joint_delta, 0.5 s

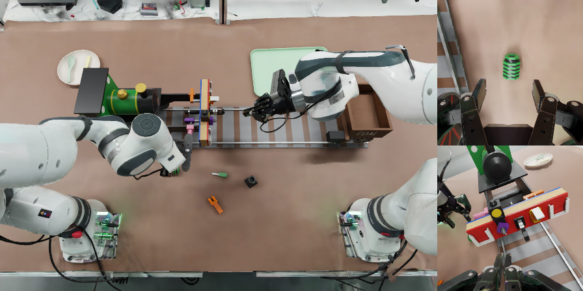R joints 61 -2 -17 -143 103 146 -115, 342 -74 217, 4 81 -58, 94 -22 -25, 4. L joints -17 -11 -48 -161 -15 153 43, 188 209 103, 1 1 -100, -100 5 -1, 60. Camera -92 21 1039, 35 1 -94, 0 -100 -1

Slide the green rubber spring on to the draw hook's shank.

R483673491616552427247498 L565621486487718599360501
